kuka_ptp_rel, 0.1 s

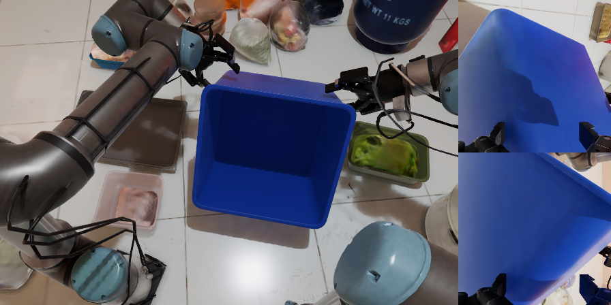R joints 78 -77 83 -72 -43 -31, 559 -83 350, -11 78 -62, -12 61 78, 88. L joints 85 -82 94 -99 -140 -201, 525 189 346, -9 -76 -64, 34 -63 70, 88. Camera 7 9 1016, 43 14 -89, 33 -94 1

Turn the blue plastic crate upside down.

R: PTP_REL {A1 -0.32, A2 -1.13, A3 1.49, A4 -1.23, A5 0.47, A6 -0.69}
R: GRIP(87.4)
L: PTP_REL {A1 -0.31, A2 -1.19, A3 1.30, A4 -2.01, A5 0.65, A6 -0.40}
